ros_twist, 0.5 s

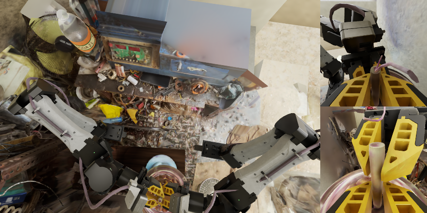R -168 -24 346, -2 98 -21, 100 2 -1, 12. L -166 -19 388, -32 -94 -8, -95 32 -2, 12. Camera -8 3 897, 22 5 -97, 17 -98 -1

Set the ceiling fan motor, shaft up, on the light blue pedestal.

right_twist: {linear: {x: 0.017, y: 0.006, z: -0.081}, angular: {x: 0.00, y: 0.00, z: 0.00}}
right_gripper: {position: 0.000}
left_twist: {linear: {x: 0.016, y: 0.008, z: -0.081}, angular: {x: 0.02, y: 0.00, z: 0.00}}
left_gripper: {position: 0.000}
